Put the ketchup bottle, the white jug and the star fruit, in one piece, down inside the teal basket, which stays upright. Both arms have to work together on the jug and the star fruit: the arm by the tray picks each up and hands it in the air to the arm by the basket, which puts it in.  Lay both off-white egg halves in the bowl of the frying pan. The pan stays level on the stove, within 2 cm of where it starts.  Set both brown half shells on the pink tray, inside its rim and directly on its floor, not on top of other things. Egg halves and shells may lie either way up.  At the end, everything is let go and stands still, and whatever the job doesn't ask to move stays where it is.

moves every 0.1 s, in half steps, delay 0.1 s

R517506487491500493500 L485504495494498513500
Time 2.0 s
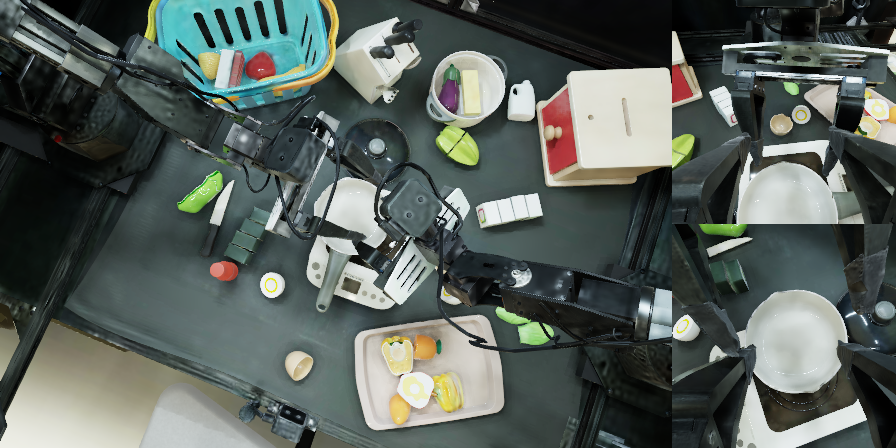C581 R518647274439568542561505579062 L517634273588528463461499408061

R535514474481502484500 L471508492488496526500
R550516464473506478500 L460504485483494534500
R557514459467508476500 L456500480482492537500
R560514456467510474500 L456498480482490537500
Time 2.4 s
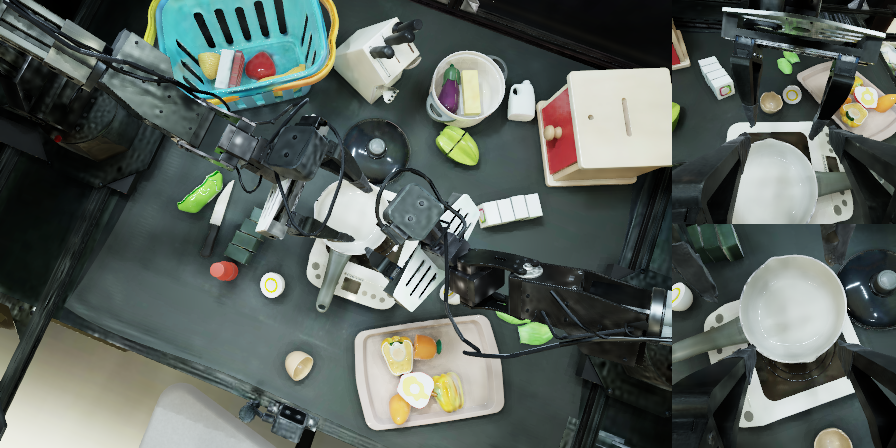C581 R524650270448578535560504580062 L512638273583541464466486407061

R562514455467512474500 L456496480482490537500
R558512456469512473500 L458492480482490537500
R558512456470512473500 L460492479483488539500
R555510460472512472500 L459492477484486538500
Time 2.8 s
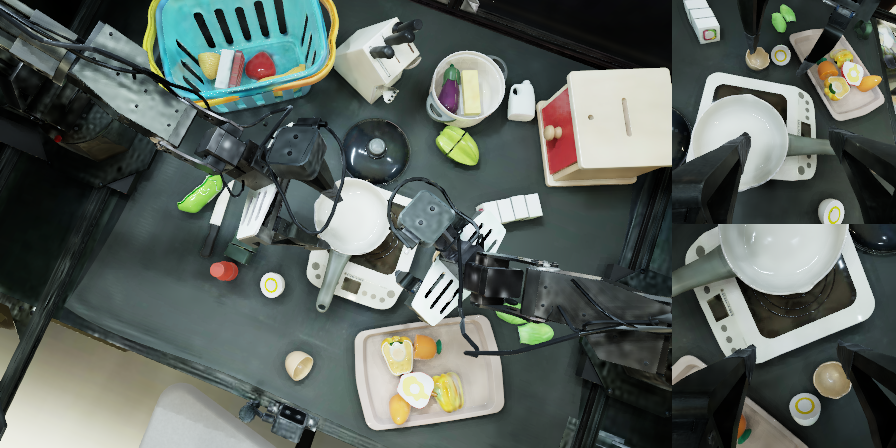C581 R535655261466592521566507575062 L503641270573559464479469407061

R553506460474512471500 L457494478486486537500
R552506461476512471500 L458492480490486536500
R550506462478512470500 L460492479490484536500
R545508466481512473500 L458494480492482535500
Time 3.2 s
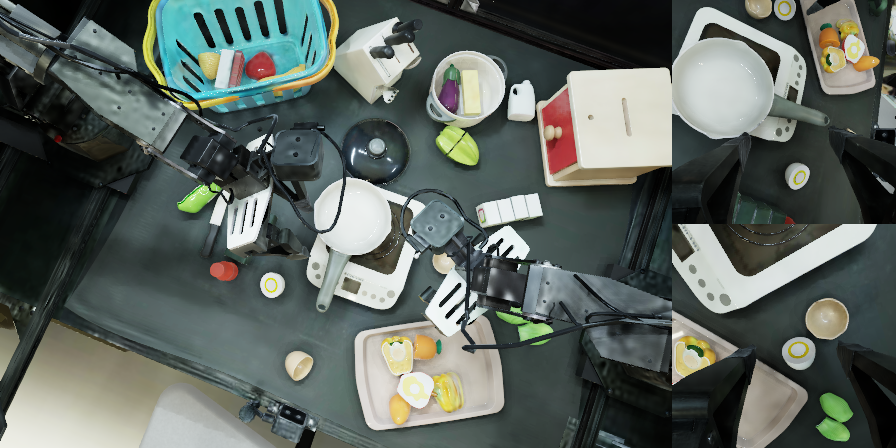C581 R547658254487599508572504569062 L495643267559573466499459409061

R539510468484512474500 L457494478494482534500
R520504480490508485500 L457494478496482536500
R503498490496502495500 L458496480498480535500
R492494497 L456500480503478535500
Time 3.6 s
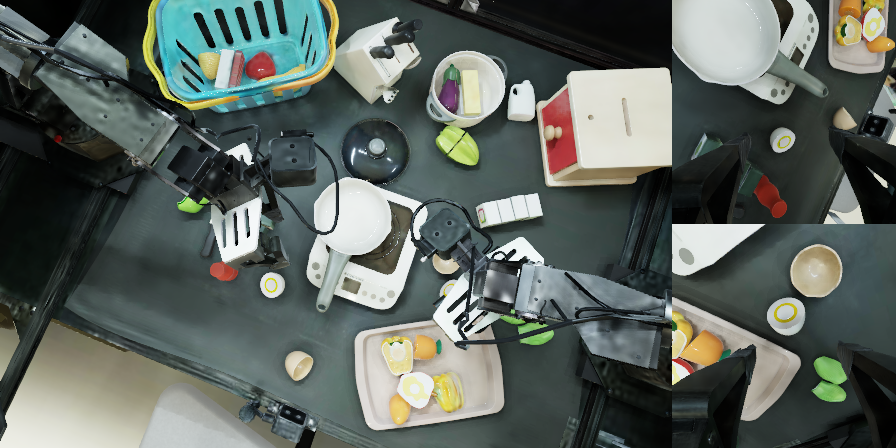C581 R554660249501600500576499565062 L487644265544585470522458412061

R491494499 L455502478503476535500
R491494499 L455502478506476534500
R491494499 L454504481508476533500
R494494500 L454504481509474531500
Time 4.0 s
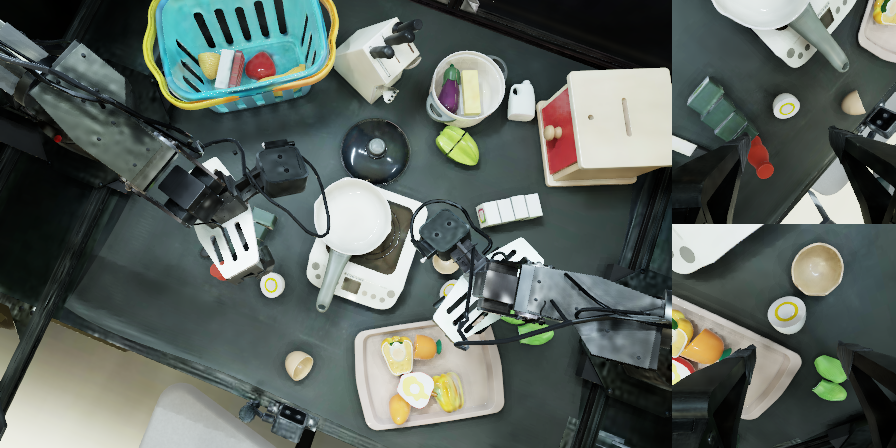C581 R553660249501600499576500565062 L478646262527594478545468417061

R496496500 L454506481511474530500
R496498500 L471500485509484518500
L476500488510486515500
L478498487509484514500
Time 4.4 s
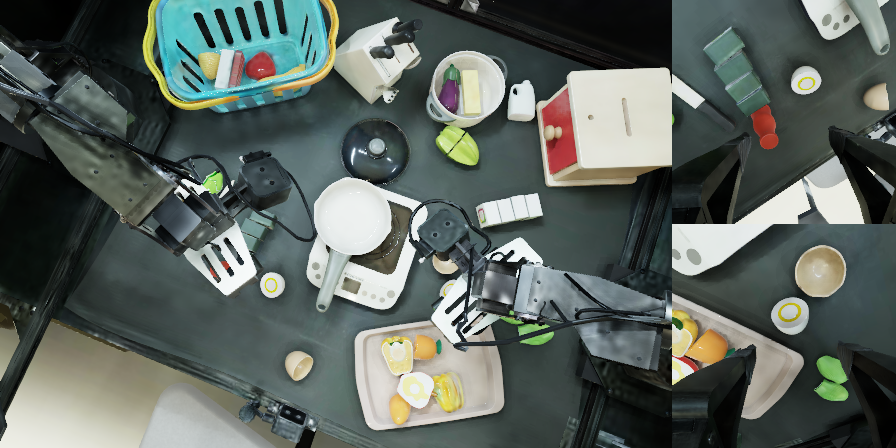C581 R553659249500600499576500565062 L471648260514598487562481424061

L476498488509486514500
L481498488508490510500
L486498490507492508500
L488496492507492508500
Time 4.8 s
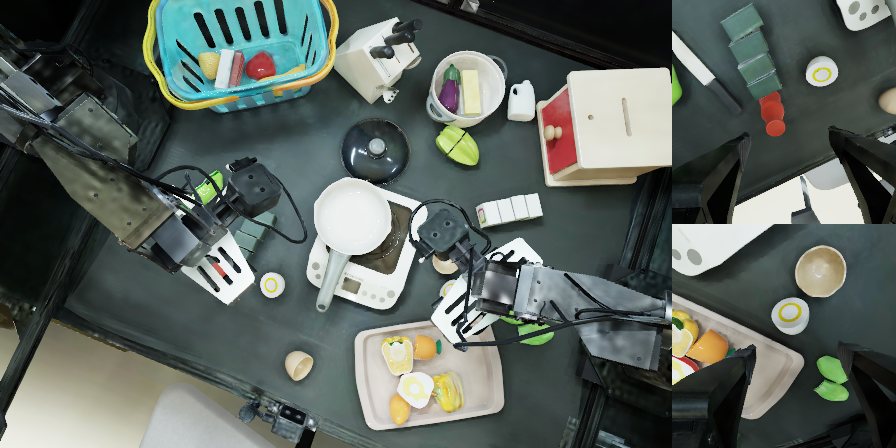C581 R553659249500600499576500565062 L467649258506600493570491429061

L488496492507492506500
L488496492507490506500
L486496490508490505500
L491496493506494504500
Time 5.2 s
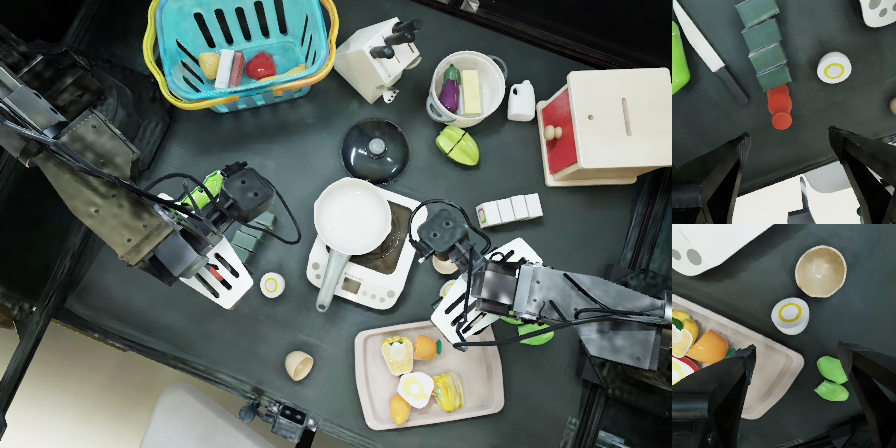C581 R553659249501600499576500565062 L464650257502600498574497433061

L495494493
L501494497
L502492495
L502492495
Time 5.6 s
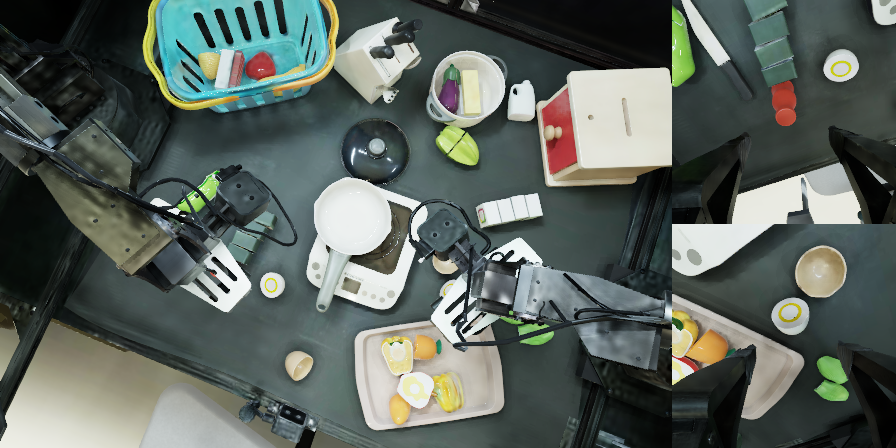C581 R553659249501600499576500565062 L463650257500600500575500434061

L502494495
L501494497
hold
hold
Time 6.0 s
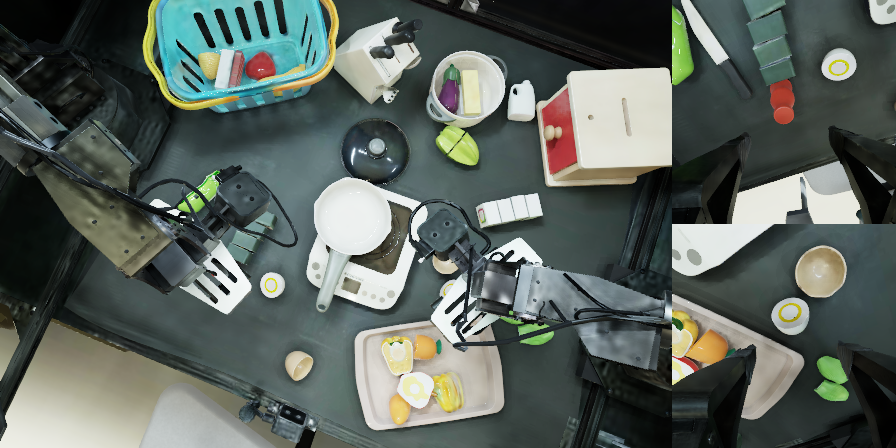C581 R553659249501600499576500565062 L464649257500600500576500434061

hold
hold
R498514501500500500490 L497518499500500500485
R494528502500500500490 L494538500500500500485
R494542502500500500494 L490560502500500500491
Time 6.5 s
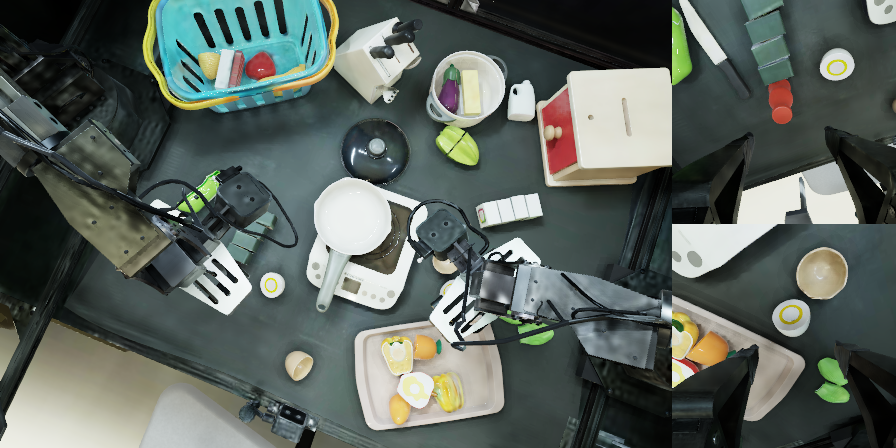C581 R552660249500600499576500565055 L464650256501600499576499435052

R501548502 L489568506
R508552499 L490570508
R510554498 L492568507
R510550498 L492566507
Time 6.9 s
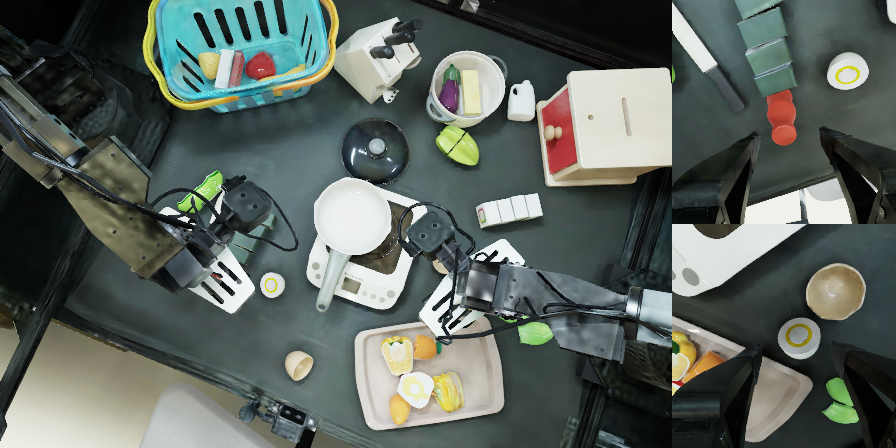C581 R550668250499600500576501565052 L463660256502600499576498435047

R512546498 L492562507
R512530498 L492542507
R512516498 L492524507
R512508498 L492512507
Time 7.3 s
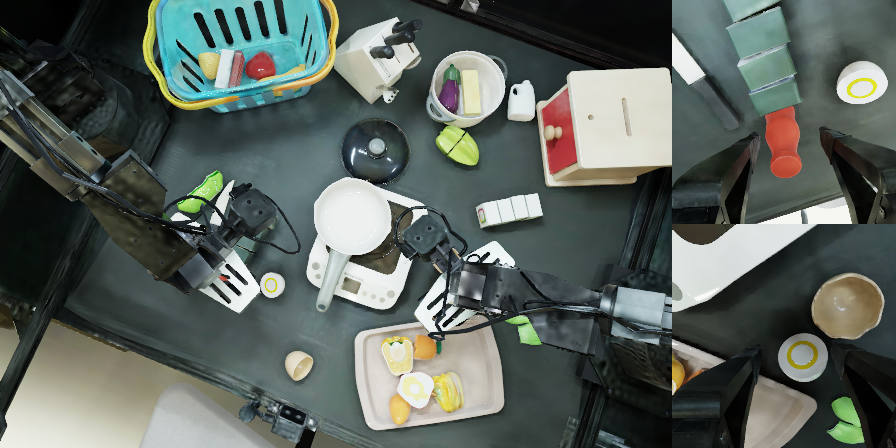C581 R550673250499600500576501565052 L464667256502600498576497435047

R514506497 L492510507
R514506497 L492508507
R512506498 L496504506
R508504499499500498460 L499502503501500502460
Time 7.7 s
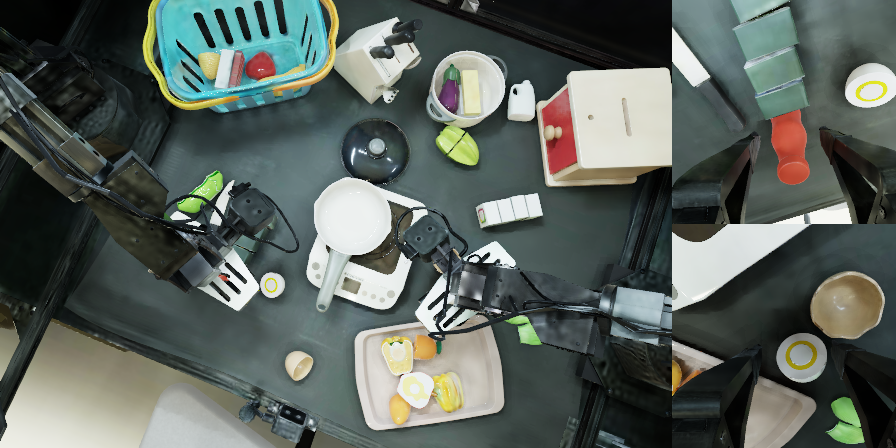C581 R551674250500600499576501565052 L463669256501600500576499434047

R506502500499500498460 L500500500501500502460
R504502500499500498461 L500500500500500500468
R503500501499500498465 L502498499500500500474
R503500501500500500465 L502498499500500500474
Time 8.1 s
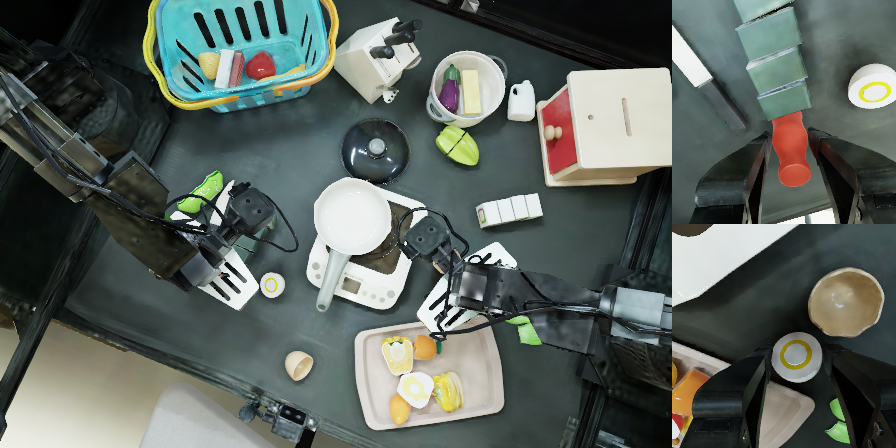C581 R551674249500600499576500565035 L462669257501600500576499435027

R503500501500500500465 L502498499500500500474
R503484501 L502482499
R501466502 L502464499
R498446501 L503442497
R493430503 L506426493
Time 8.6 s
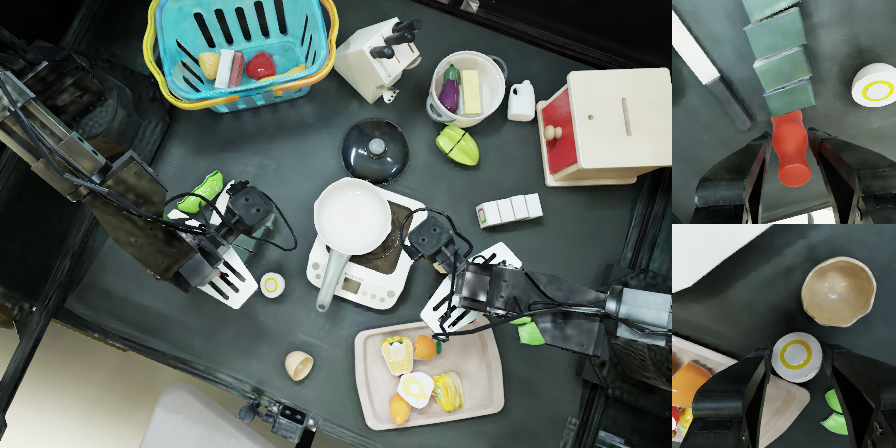C581 R553672249503600499576499565035 L462667257499600502576502435027

R486422503 L506430493
R484422504 L506438493
R486440503 L504458494
R487456505 L504476494
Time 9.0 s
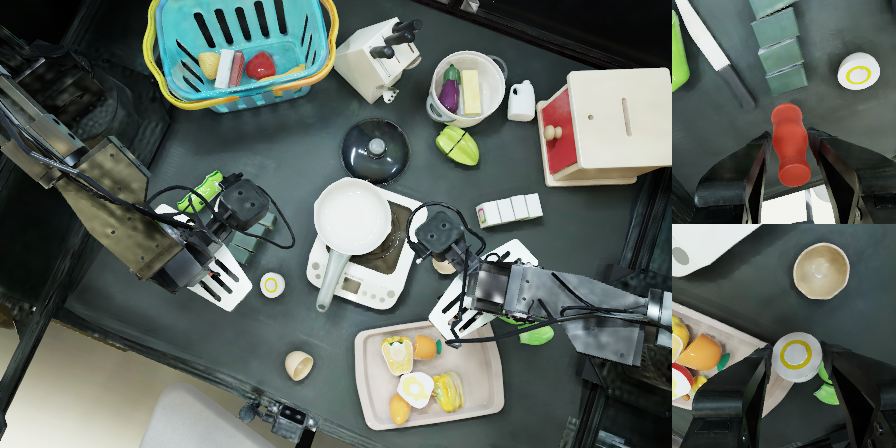C581 R553661249503600499576499565035 L462657257499600502575502434027

R485468506 L504486494
R484470504 L507486495
R484470504 L507486495
R486474503 L506488493
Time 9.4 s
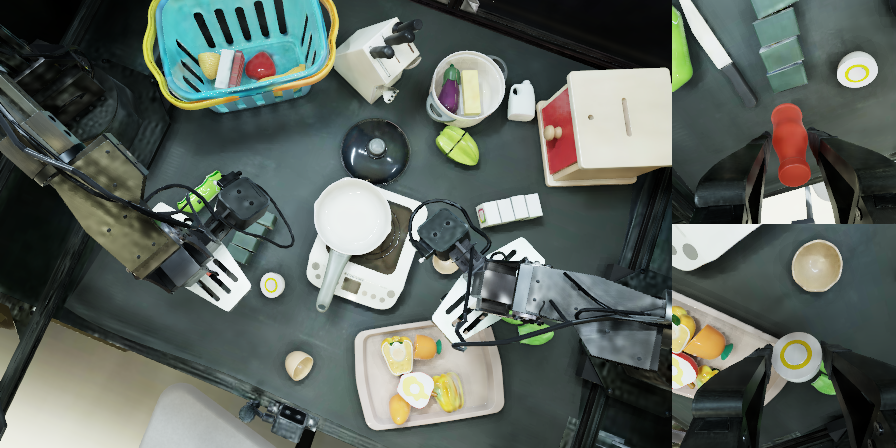C581 R553658249503600499576498565035 L462656257499600501575502434027

R484480504 L504490494
R486484503 L503494497
R486486503
R486486503
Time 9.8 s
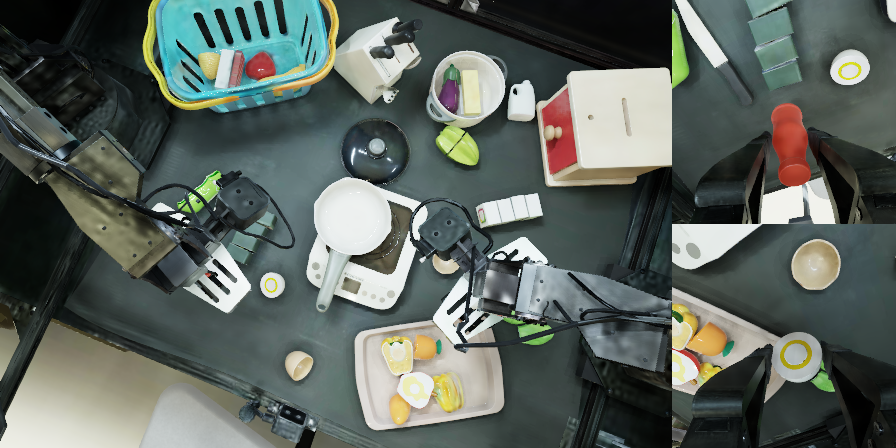C581 R553656249503600499576498565035 L462655257500600500575500434027

R486486503
R489488504
R493492503
R496498501
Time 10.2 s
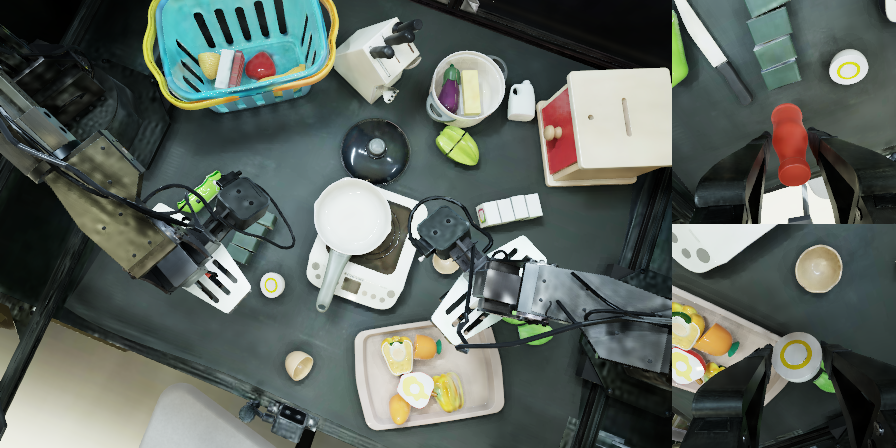C581 R552655249501600499576500565035 L462655257500600500576500434027

hold
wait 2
L501492521500504500490
L505482541499508498490
L504474562499512498490
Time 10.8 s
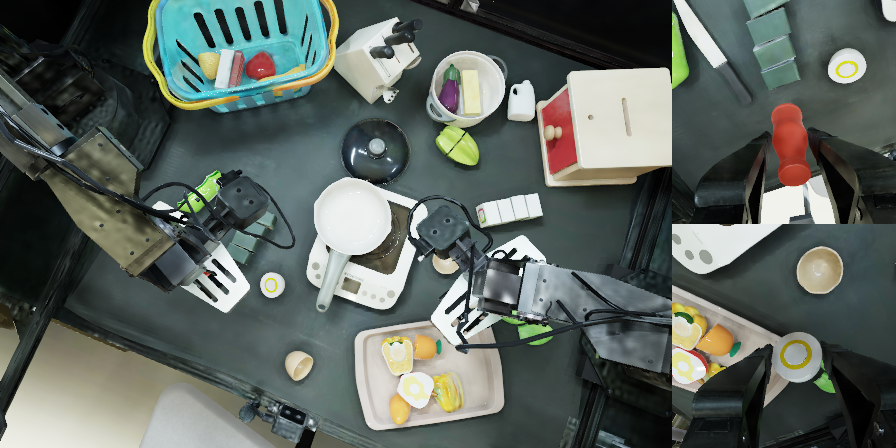C581 R552655249501600499576500565035 L463653257501600499574499433027

L505474575500512500490
R483500513500498500490 L504476578503514501490
R465500526501494502490 L502476578503514501490
R452498537501492502490 L501476577503512501490
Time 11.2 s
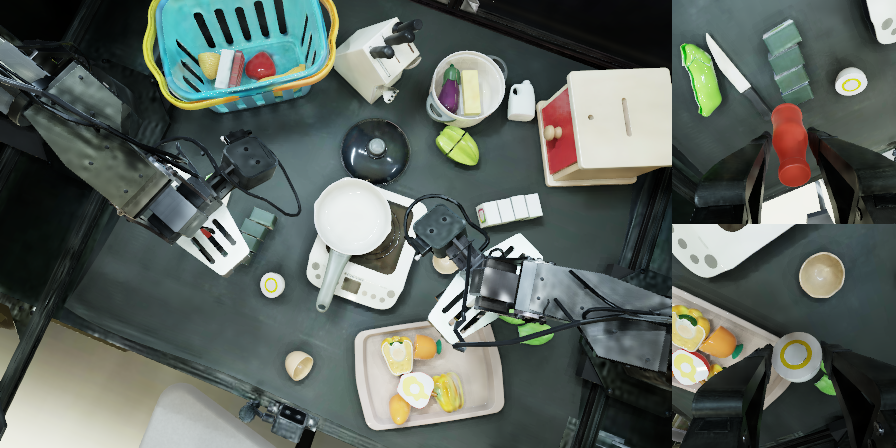C581 R549654250500600499575501566035 L465647269503600498568496427027

R445498540502490499490 L501474577501512502490
R442492544502488499490 L501476577501514502490
R441488542503488501490 L501476575503512501490
R440484544501490502490 L500474573503512501490
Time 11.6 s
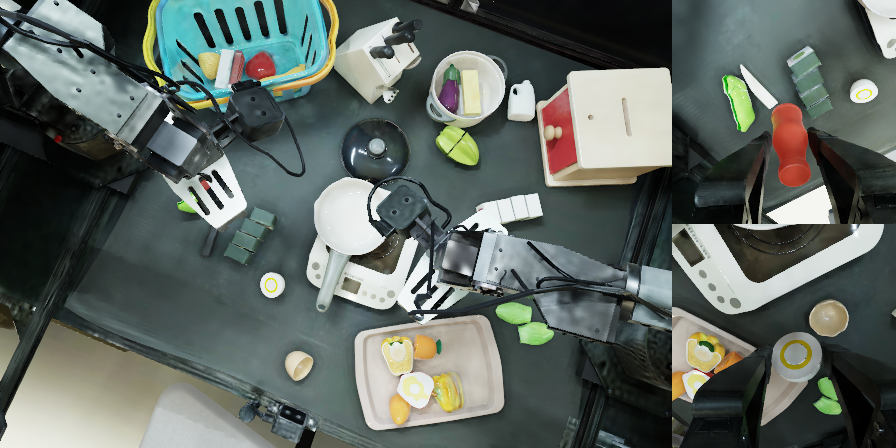C581 R539653257499600500570501572035 L466641282504600497561495421027

R442484544503490501490 L502474572503512501490
R440486544503490501490 L504472571503512501490
R440490544503488503490 L505470571502512499490
R440500544501488502490 L509468569502514499490
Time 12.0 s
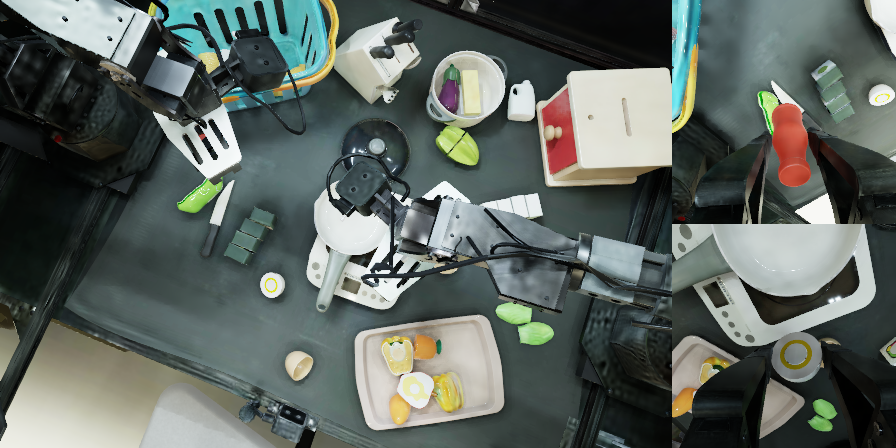C581 R528651265497600501564501577035 L466635295504600498554496416027

R440508544503490501490 L509466569501512497490
R444520543503490501490 L509472569502512499490
R444528538503490503490 L510474571501512497490
R463542527501494502490 L511480573502514499490
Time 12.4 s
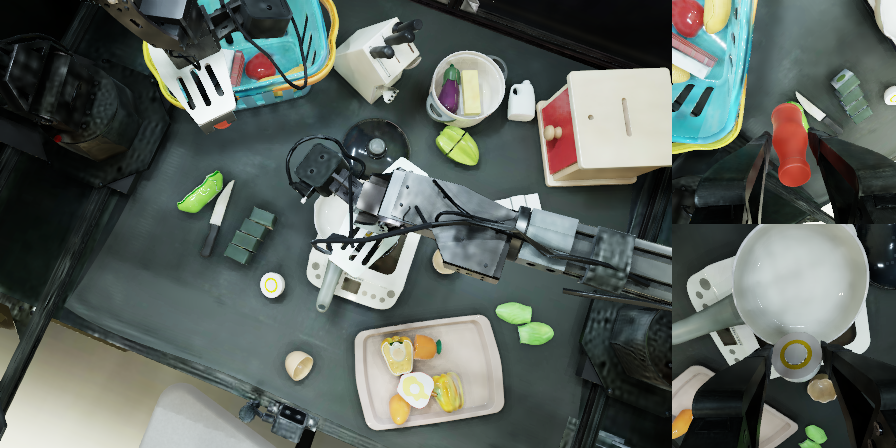C581 R517653272496600502558500581035 L467629307506600498546496411027

R480550516 L511484575502514499490
R492548507 L512492577504514499490
R499542503 L513502579504514499490
R504528499 L512510577502514499490
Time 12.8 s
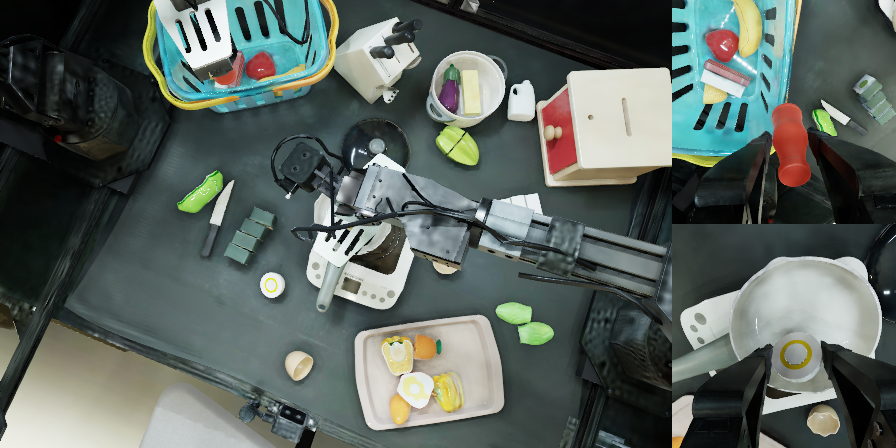C581 R513661275495600503557500582035 L468626320508600500536497407027

R507514497 L515518578502512499490
R507506497499500498514 L514522576504512499490
R507504497499500498510 L514526576504514499490
R507504497499500498508 L512526570503514501490
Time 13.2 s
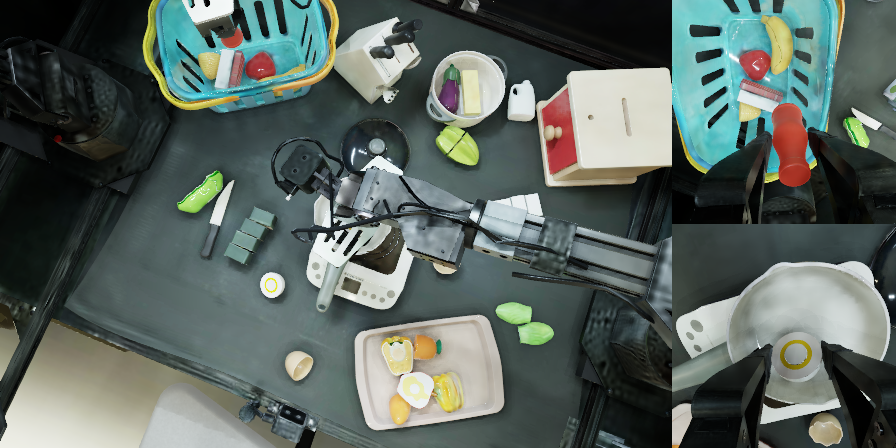C581 R513663275494600503557501582040 L470628334509600501527499404027

R507504497 L510526565503512501490
R506502498 L509518540
L509510518
R502478499 L507508506
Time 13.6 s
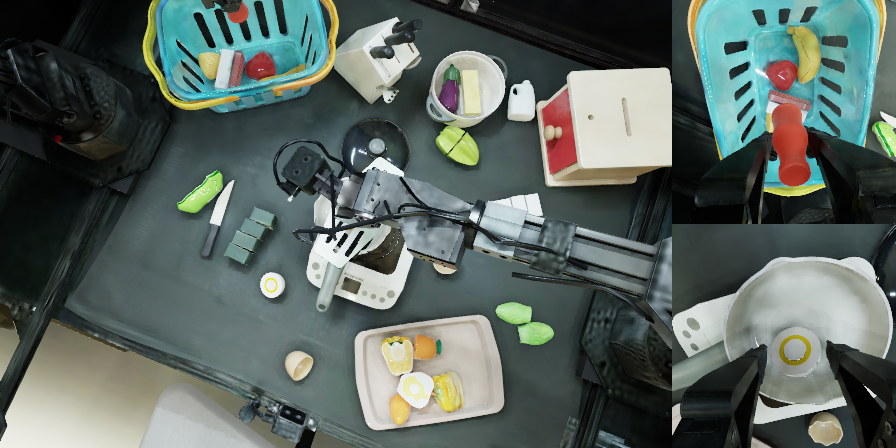C581 R514664275495600503557500582045 L470630344510599503522500402027

R500456500 L505506502
R507434497501496502500 L505508502
R509418496501492504500 L504508500
R528426489501486504516 L504506500
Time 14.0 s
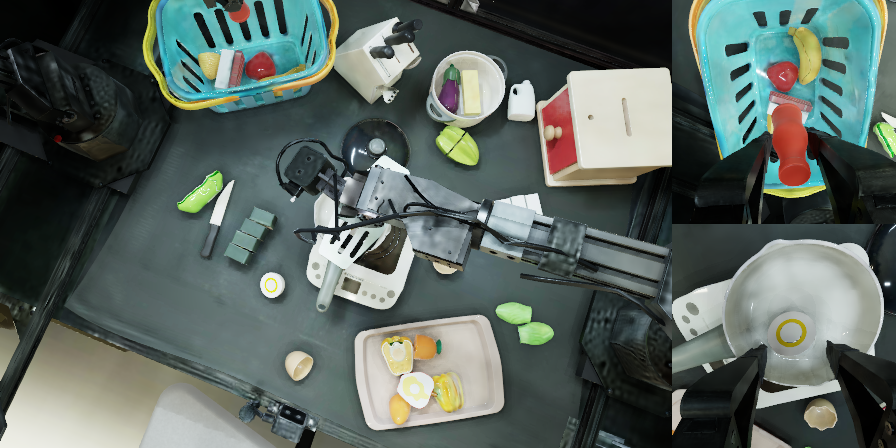C581 R516659274498600502555500583045 L471631344510599503521500402027

R543442484501480502516
R561466479500476500509
R568482476499474498500
R568494476499474498500
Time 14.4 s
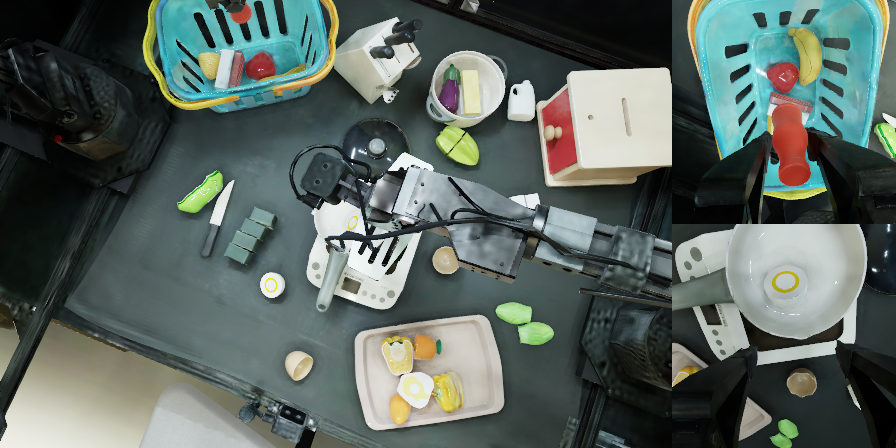C581 R524651271498600502543499590060 L471631344509600502521500402027

R567502474499476498500
R567510473497476499500
R563514474497476497500
R541510484499486498500
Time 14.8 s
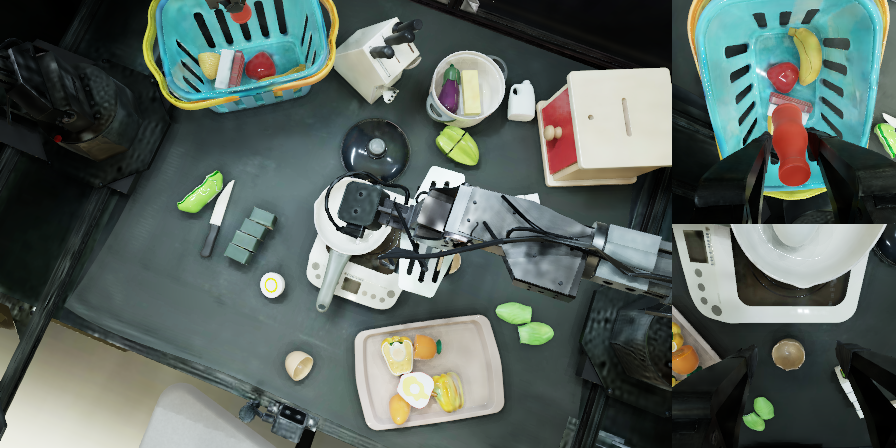C581 R536652267499600501527499596060 L471631344509600502521500402027

R536514487499488498500
R534518487499488498500
R532516488497488499500
R526514490497490499500
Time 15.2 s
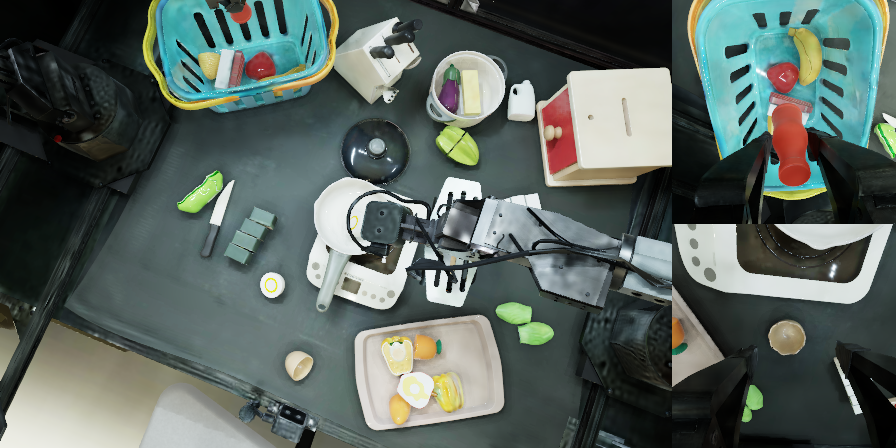C581 R543655265500600500518499598060 L471631344509600502521500402027

R522512491498492501500
R518510491
R514510492500496500500
R512508493499494498500
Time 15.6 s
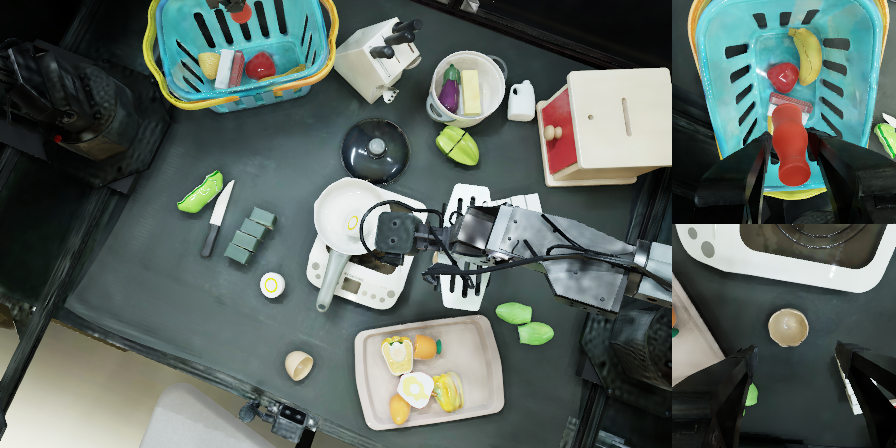C581 R546657263500600500513500599060 L471631344509600502521500402027

R514510492499494498500
R514510492499494498500
R511508494
R505504496
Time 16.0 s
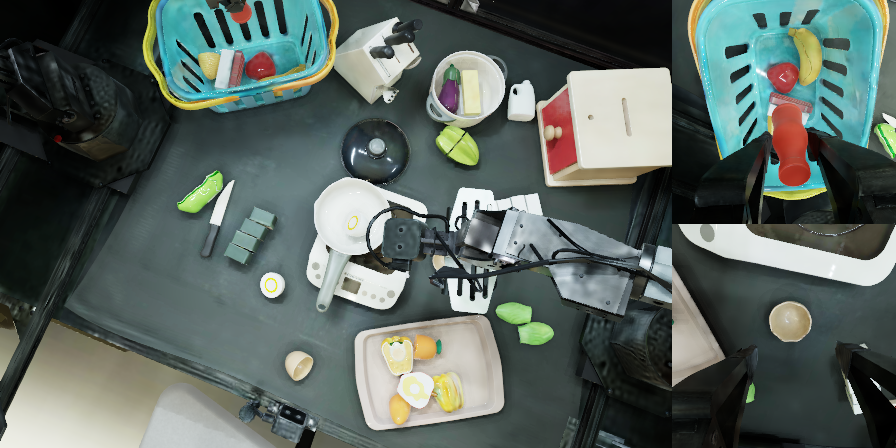C581 R549658263501600500510500599060 L471631344509600502521500402027

hold
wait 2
R501508497 L512516504499498503490
R501516497 L529530508498500505490
R501524497 L540544510498500507490
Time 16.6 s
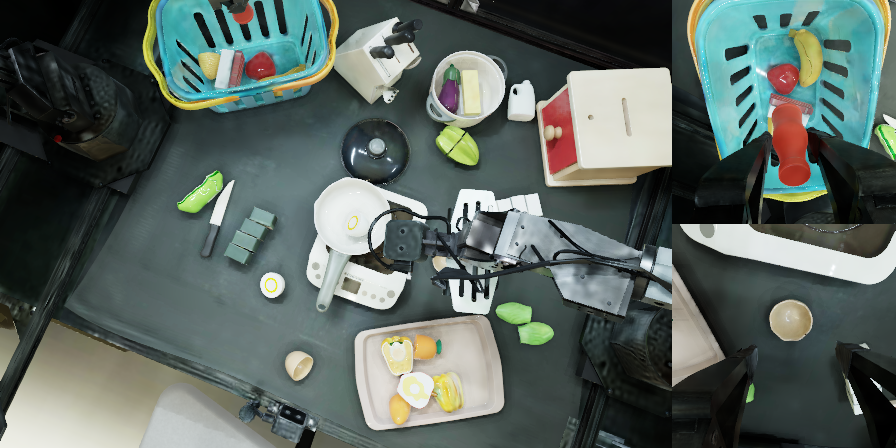C581 R549659262501600500510500600060 L473633345508600502521500402027

R503532497 L545548513498500507490
R503538497 L547554510499500509490
R503538497 L547554512499500509490
R501536497 L540558508500500506490
